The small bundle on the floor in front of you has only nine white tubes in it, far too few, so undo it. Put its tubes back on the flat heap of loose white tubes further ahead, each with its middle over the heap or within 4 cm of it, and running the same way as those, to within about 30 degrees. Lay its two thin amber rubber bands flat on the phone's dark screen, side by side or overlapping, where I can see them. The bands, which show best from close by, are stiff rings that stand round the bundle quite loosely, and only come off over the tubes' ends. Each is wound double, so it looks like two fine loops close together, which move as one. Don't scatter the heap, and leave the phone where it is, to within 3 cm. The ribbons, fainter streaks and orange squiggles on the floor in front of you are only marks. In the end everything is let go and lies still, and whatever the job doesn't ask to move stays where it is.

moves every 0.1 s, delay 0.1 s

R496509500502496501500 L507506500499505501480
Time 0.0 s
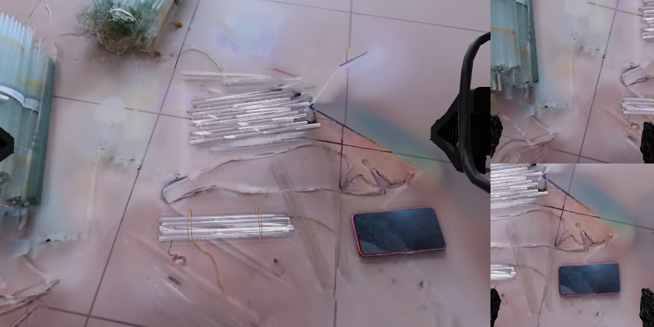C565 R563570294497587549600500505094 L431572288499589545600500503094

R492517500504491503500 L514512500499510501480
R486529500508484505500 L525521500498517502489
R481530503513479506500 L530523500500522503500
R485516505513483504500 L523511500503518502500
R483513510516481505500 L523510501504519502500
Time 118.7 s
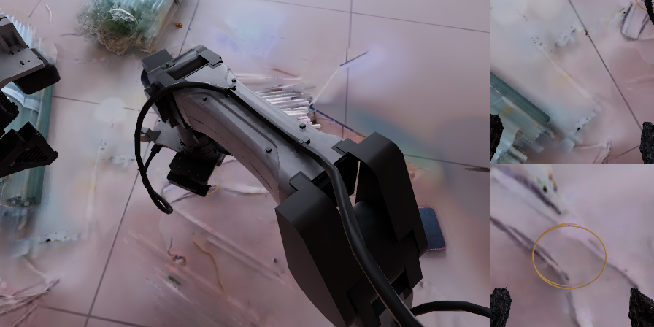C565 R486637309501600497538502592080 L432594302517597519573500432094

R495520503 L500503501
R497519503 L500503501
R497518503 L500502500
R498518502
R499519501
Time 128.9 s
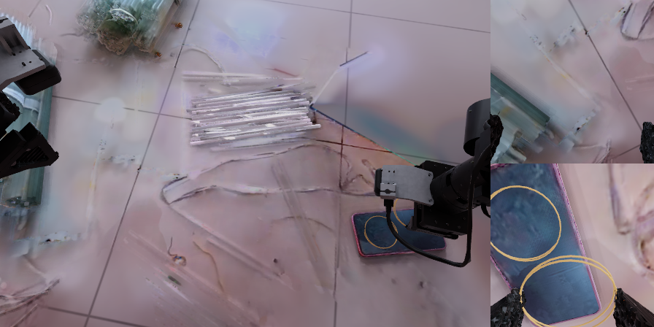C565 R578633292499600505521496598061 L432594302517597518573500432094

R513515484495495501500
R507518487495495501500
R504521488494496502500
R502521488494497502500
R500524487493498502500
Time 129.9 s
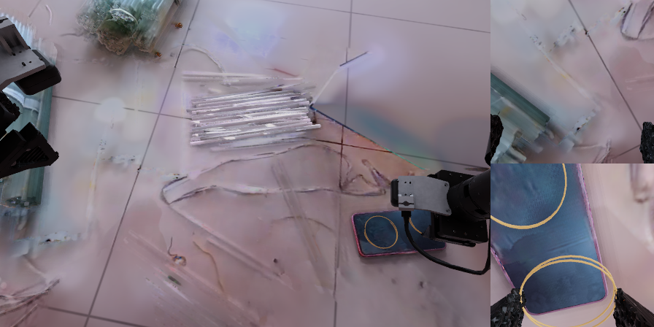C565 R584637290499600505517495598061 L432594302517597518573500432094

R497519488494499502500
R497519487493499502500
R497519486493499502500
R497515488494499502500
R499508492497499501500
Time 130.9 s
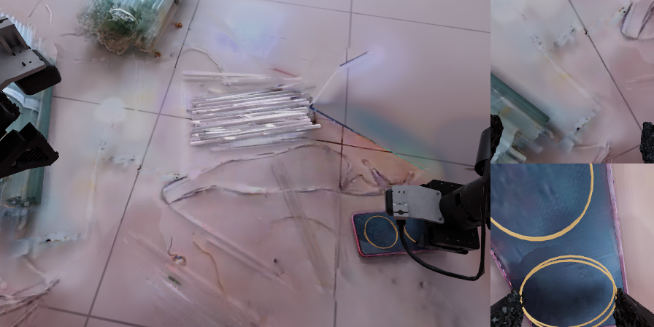C565 R583642287497600501515500599061 L432594302517597518573500432094

hold
R500500499499501500516
R500500499499501500516
R500500499499501500510
hold
hold
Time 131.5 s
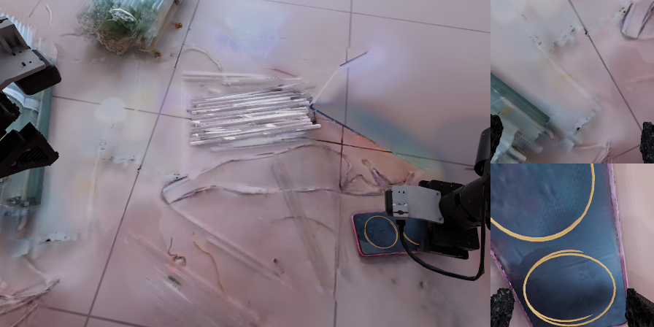C565 R583642287497600500515500599076 L432594302517597518573500432094

hold
R499484500
R499469500
R502446502501506501518
R505428505503511502518
R507420503503518503509
R505422499502523506500
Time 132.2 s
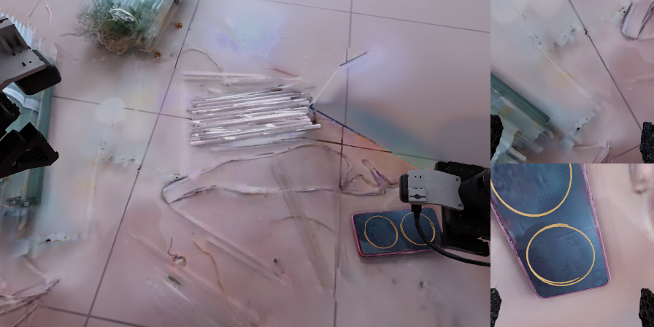C565 R586629290497600501521499598093 L432594302517597518573500432094

R500428495501526509500
R496431494501527511500
R494442494500524512500
R492453494499521512500
R489475493497514511500
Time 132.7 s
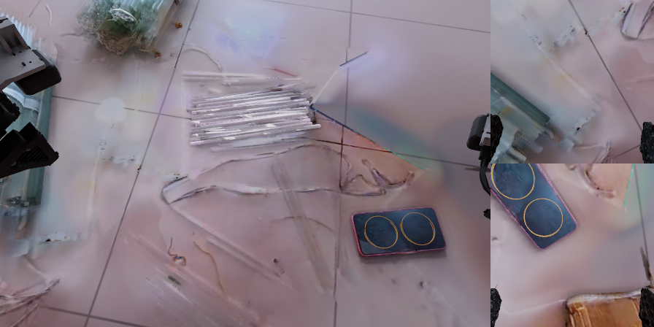C565 R592601292495599509549494587093 L432594302517597518573500432094

R488488493497508508500
R488494495498504506500
R491494499500503504500
R493494501501502504500
R494494502502501503500
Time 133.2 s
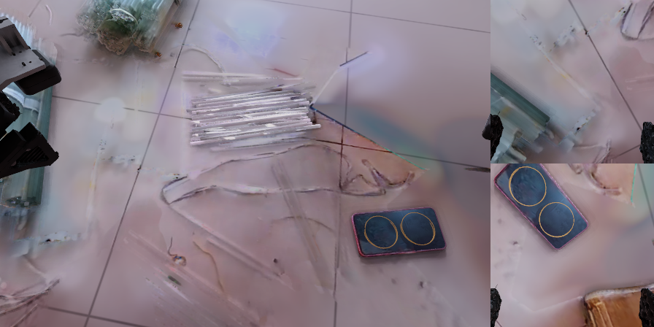C565 R590598290491599506556501583093 L432594302517597518573500432094

R495495502502501502500
R497496502
R498497502
R499497501
hold
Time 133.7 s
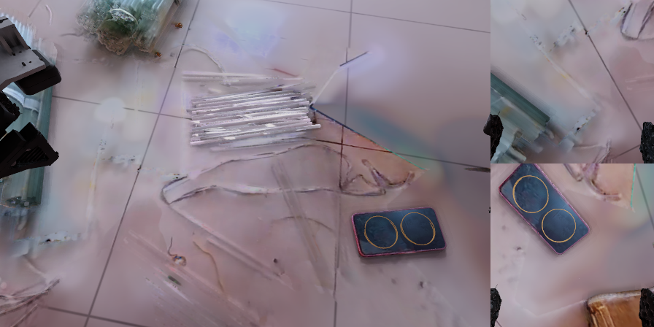C565 R589597290488599507558501582093 L432594302517597518573500432094

hold
hold
hold
hold
hold
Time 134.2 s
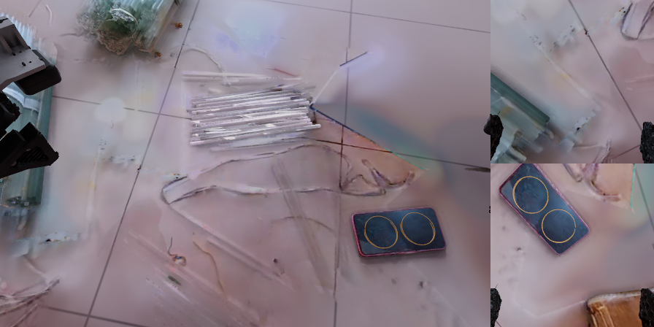C565 R589597290488599507558501582093 L432594302517597518573500432094

hold
hold
hold
hold
hold
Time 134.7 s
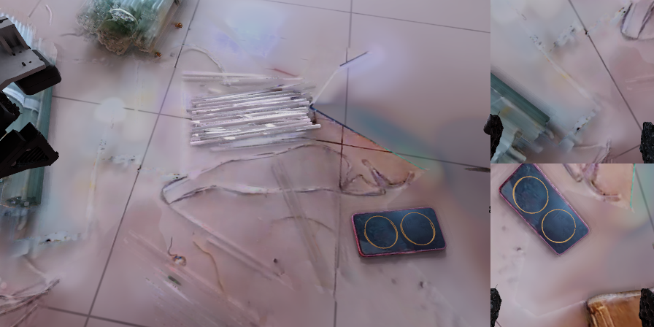C565 R589597290488599507558501582093 L432594302517597518573500432094

hold
hold
hold
hold
hold
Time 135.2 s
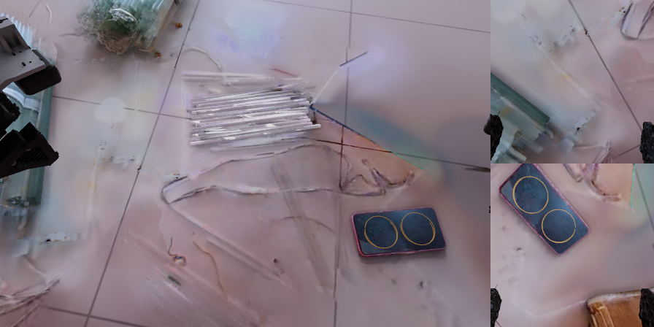C565 R589597290488599507558501582093 L432594302517597518573500432094

done
